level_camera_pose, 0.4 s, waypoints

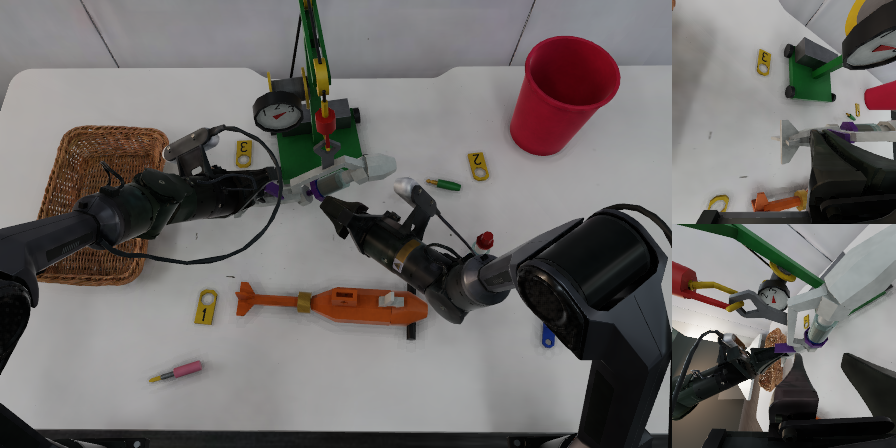R -5 720 361, -67 31 67, 48 87 8, 52. L -139 720 396, 38 78 49, 86 -50 13, 6. Camera 853, -1 90 43, 100 2 0
R499680340433531567548587508052 L465680349538578549586450513006

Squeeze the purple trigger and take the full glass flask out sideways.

R497683347434532568550586508042 L465680349538578549586450513000
